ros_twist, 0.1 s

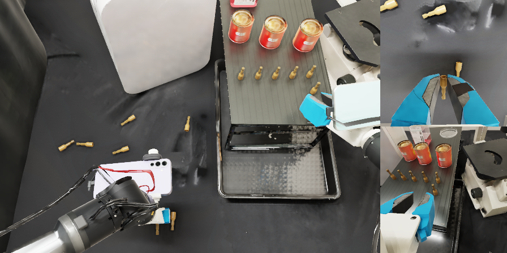R 405 -308 218, 79 18 -59, 13 -98 -12, 25. L 168 46 54, 9 -9 -99, 3 -100 9, 11. Camera 47 -20 886, 40 -1 -92, 1 -100 2

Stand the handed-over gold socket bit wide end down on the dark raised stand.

right_twist: {linear: {x: -0.059, y: 0.087, z: 0.009}, angular: {x: 0.21, y: 0.04, z: 0.19}}
right_gripper: {position: 0.027}
left_twist: {linear: {x: 0.063, y: -0.029, z: 0.110}, angular: {x: -0.40, y: -0.25, z: 0.37}}
left_gripper: {position: 0.000}
